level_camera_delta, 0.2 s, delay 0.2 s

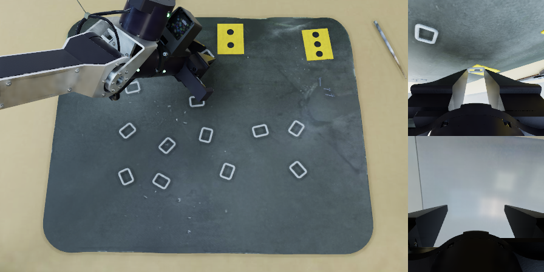R 350 532 244, 18 -2 98, -98 12 18, 88. L -5 674 390, 58 70 43, -59 -1 81, 24. Camera 706, -1 94 35, 100 1 0

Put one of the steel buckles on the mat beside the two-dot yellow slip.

L496502511500500500494
